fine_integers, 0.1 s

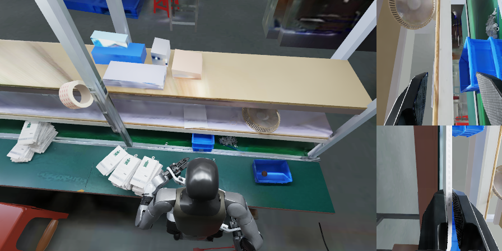R 35 -191 8, 98 19 -5, 5 0 100, 7. L 213 59 198, 65 -76 0, -1 0 -100, 47. Camera -176 48 1125, 55 2 -83, 6 -100 2
3465,-19145,783,11535,13826,13242,667,21330,5873,19775,-6805,18109,-18136,4683

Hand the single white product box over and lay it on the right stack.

4100,-18987,2405,11529,13912,13127,0,21324,5880,19784,-6791,18099,-18142,4579
